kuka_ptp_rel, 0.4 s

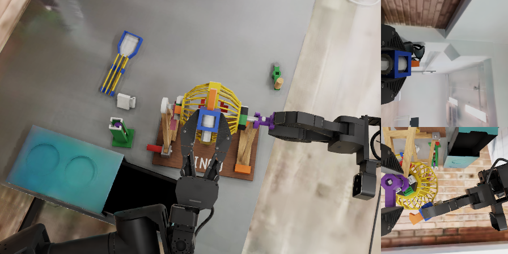R joints -96 -63 126 -83 39 -48 -51, 437 -139 222, 18 98 0, 0 0 100, 55. L joints -32 41 -76 -127 19 -3 68, 433 2 281, 94 -17 29, -18 -98 0, 40. Camera 154 42 1013, 33 0 -94, -1 -100 0

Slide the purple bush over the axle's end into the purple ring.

R: PTP_REL {A1 0.08, A2 0.26, A3 -0.05, A4 -0.15, A5 -0.41, A6 0.31, A7 0.37}
R: GRIP(14.3)
L: GRIP(0.0)
